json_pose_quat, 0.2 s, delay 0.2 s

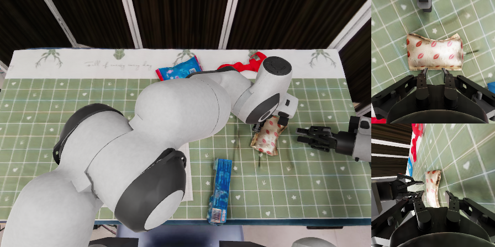R 439 -424 56, 34 80 -49, -20 -45 -87, 51. L 481 -280 43, -8 -14 -99, -92 39 2, 34. Camera 151 -15 851, 37 0 -93, 3 -100 1
{"right": {"position": [0.439, -0.424, 0.056], "rotation": [0.494, -0.845, 0.177, -0.099], "gripper": 0.051}, "left": {"position": [0.481, -0.280, 0.043], "rotation": [0.074, 0.549, -0.832, 0.038], "gripper": 0.034}}

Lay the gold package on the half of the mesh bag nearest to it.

{"right": {"position": [0.443, -0.411, 0.045], "rotation": [0.491, -0.846, 0.180, -0.100]}, "left": {"position": [0.481, -0.282, 0.023], "rotation": [0.072, 0.548, -0.832, 0.047]}}
